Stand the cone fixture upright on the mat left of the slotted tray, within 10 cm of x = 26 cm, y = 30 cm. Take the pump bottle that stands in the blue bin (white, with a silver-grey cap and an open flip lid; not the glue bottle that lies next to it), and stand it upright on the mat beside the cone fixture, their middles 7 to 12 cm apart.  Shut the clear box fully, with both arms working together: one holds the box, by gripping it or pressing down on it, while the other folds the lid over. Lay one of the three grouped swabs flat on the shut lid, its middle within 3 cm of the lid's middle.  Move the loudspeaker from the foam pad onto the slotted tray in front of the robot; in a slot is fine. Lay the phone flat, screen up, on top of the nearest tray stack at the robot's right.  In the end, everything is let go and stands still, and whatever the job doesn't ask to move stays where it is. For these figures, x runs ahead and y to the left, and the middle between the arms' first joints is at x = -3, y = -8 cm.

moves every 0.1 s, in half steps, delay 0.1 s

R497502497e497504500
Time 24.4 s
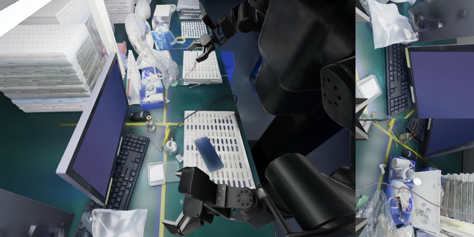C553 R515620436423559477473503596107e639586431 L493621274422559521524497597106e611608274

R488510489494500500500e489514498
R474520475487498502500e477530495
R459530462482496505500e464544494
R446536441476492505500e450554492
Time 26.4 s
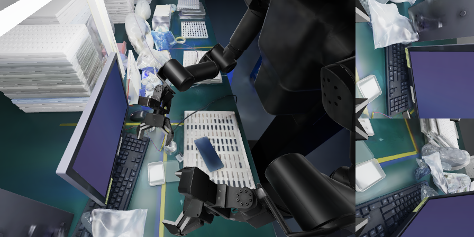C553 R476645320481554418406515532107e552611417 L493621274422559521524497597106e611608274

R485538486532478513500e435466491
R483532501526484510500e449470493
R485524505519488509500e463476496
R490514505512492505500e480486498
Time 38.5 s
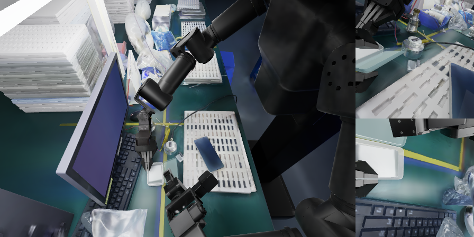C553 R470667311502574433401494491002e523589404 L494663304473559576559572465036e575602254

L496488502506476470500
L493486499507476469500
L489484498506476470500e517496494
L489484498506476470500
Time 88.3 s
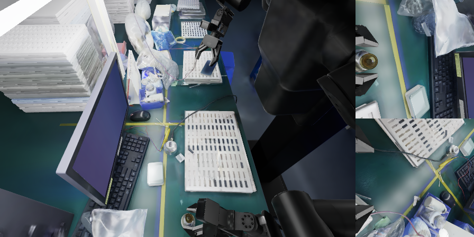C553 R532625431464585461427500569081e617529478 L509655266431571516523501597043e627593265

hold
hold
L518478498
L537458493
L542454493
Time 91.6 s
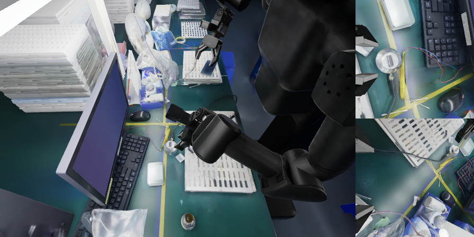C553 R532625431464585461427500569081e617529478 L501654334454588513527501596044e586617292

L483510577500502492500
L489506544
L489508544501502496500
L485518554498502496500e461496513
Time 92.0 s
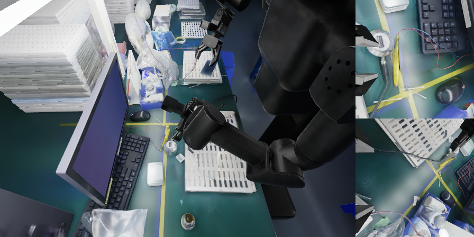C553 R532625431464585461427500569081e617529478 L499656345458590512528500596044e579618300

L483518571500502494500e451494517
L490512540
L489514541
L485520551
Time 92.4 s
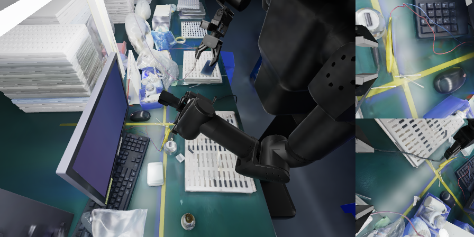C553 R532625431464585461427500569081e617529478 L496659355461591512529500596044e573617303

L488520560e459492500
L489516544e459492489
L490518526
L491514524
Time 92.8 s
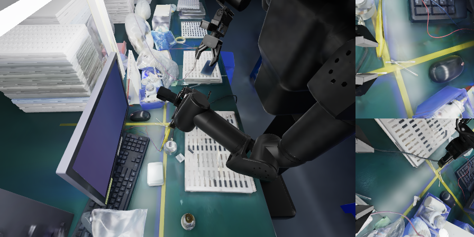C553 R532625431464585461427500569081e617529478 L493662365461591512528499596044e567616303

L494512524
L494508521e468492487
L496508516e465490479
L493510504
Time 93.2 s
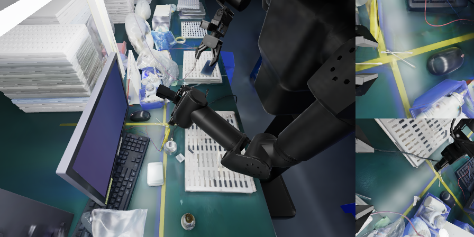C553 R532625431464585461427500569081e617529478 L492664371461591513528498596044e563615304

L496508507
L495506509
L495504512e473490485
L496504510e468488481
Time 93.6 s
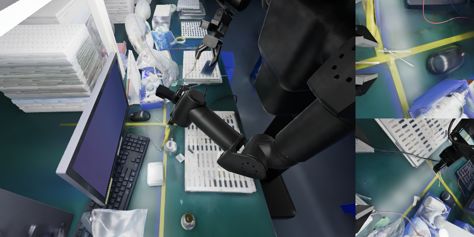C553 R532625431464585461427500569081e617529478 L492666373461591513529499596044e560614303

L494506497
L500504497
L500502497
L498502496
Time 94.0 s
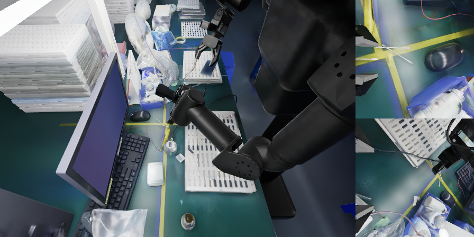C553 R532625431464585461427500569081e617529478 L491666373461591513529499596044e557613301

L498502496
hold
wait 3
L500506500499500499470
L500510500499500499470
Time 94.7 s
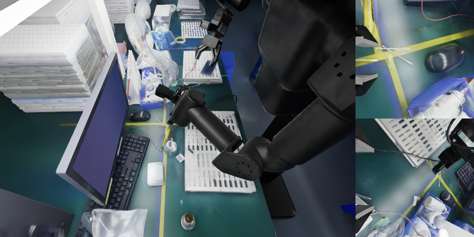C553 R532625431464585461427500569081e617529478 L491666373461591512529500596039e556613300

L501508501500500500480
L502508504501500501495e484494485
L502512504e481492482
L499512499
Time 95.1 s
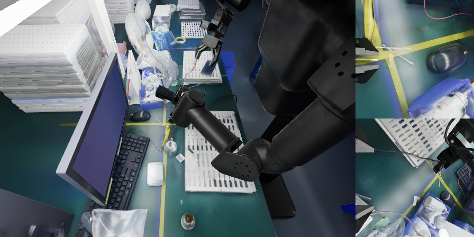C553 R532625431464585461427500569081e617529478 L491668373461591512528499596015e555612299

L501510501
L501510501
L501510499e485492489
L501508499e481490488
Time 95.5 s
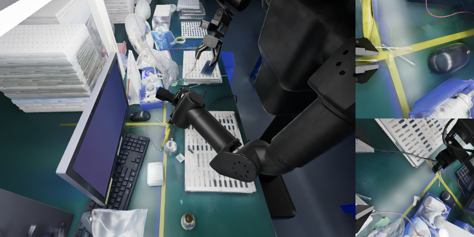C553 R532625431464585461427500569081e617529478 L491670373461591512528499596015e554612298

L499508499
L500506503
L501506501
L501508501
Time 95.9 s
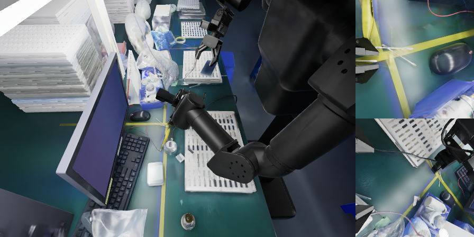C553 R532625431464585461427500569081e617529478 L491672373461591512528500596015e552611296

L500500500
L500500500
hold
hold
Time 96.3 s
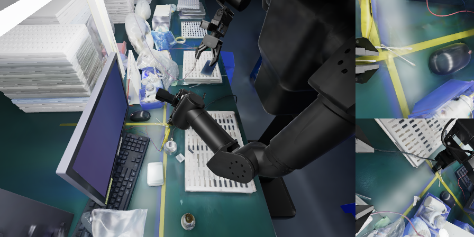C553 R532625431464585461427500569081e617529478 L491672373460591512528500596015e552611296

hold
hold
L501500501500500500485
L501500501500500500485
L501500501500500500493
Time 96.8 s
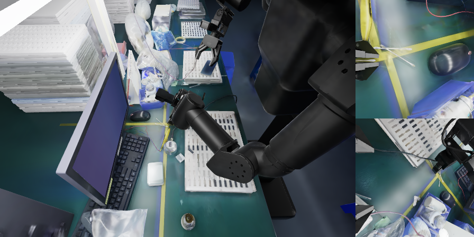C553 R532625431464585461427500569081e617529478 L490672373460591512528500596005e552611296

hold
L486490506
L468480511
L469466510e463480501
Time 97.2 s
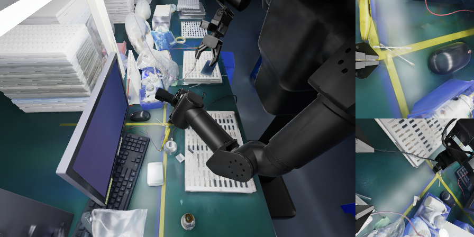C553 R532625431464585461427500569081e617529478 L489671374461591512529500596002e551610297

L480460504e470482491
L491460489
L499458480
L503462459
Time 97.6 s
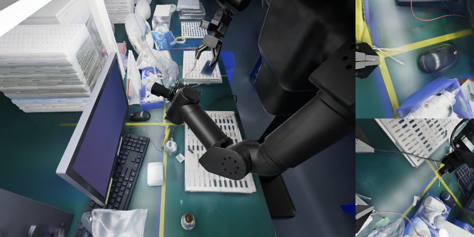C553 R532625431464585461427500569081e617529478 L487664374461591512528500596002e546608295

L505468450
L504476452e501492446
L502482472e494490462
L499484475
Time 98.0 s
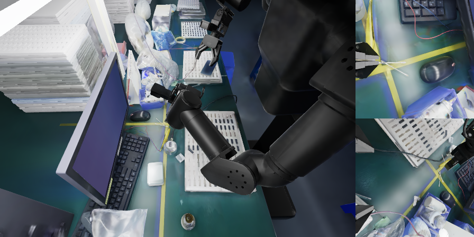C553 R532625431464585461427500569081e617529478 L488658365461591512528500596002e547607288

L502484477
L501486476
L501490482
L501492484
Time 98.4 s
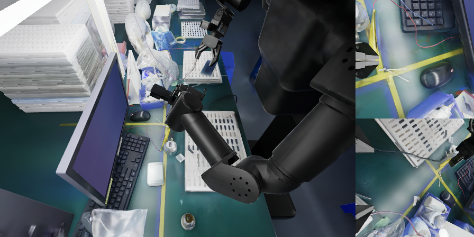C553 R532625431464585461427500569081e617529478 L489656361461591512528500596002e547606283

L502492486e494490478
L501492487e494488478
L498490487
L500490489
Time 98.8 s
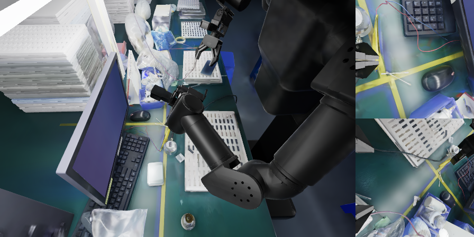C553 R532625431464585461427500569081e617529478 L489655358461591512528500596002e547605280

L498492490
L497496494
L497496497
L499496499
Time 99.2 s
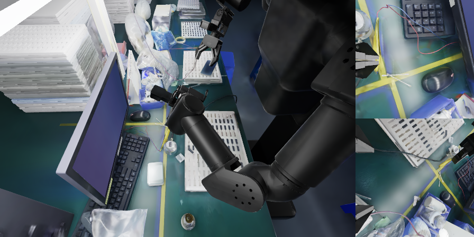C553 R532625431464585461427500569081e617529478 L489654357461591512528500596002e547604278

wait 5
L492500471500510500499
L482502443500520500499
L481500453499512501499
L483498457500512503499
L485500445501520501499
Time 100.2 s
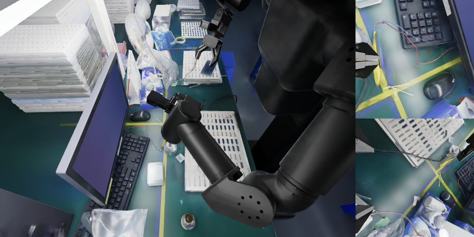C553 R532625431464585461427500569081e617529478 L487654349462591516538499593002e546600270

L475500422499522501499
L481498453499514501499
L483498454499514501499
L485502445500522500499
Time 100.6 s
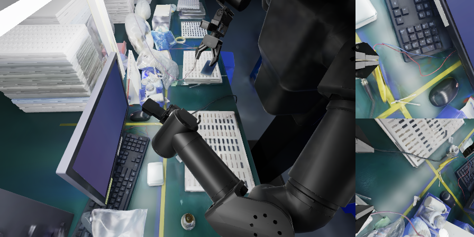C553 R532625431464585461427500569081e617529478 L484654338464591522550499587002e545593261

L475502422496522502499
L486500454497514500499
L484506455499508501499e508486480
L483516448500510500499e510484477
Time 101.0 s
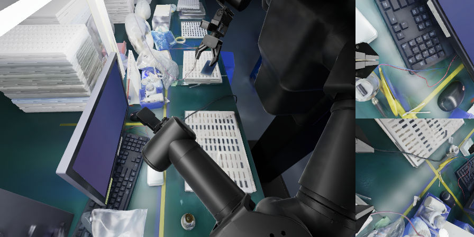C553 R532625431464585461427500569081e617529478 L480655327467591525560500580002e545587254

L478518436499508499499
L484512461
L486512471
L488518475
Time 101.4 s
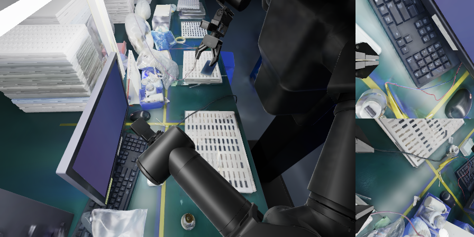C553 R532625431464585461427500569081e617529478 L476657318468591527564500577002e546584250

L485518469
L489516476
L491512481
L495508490
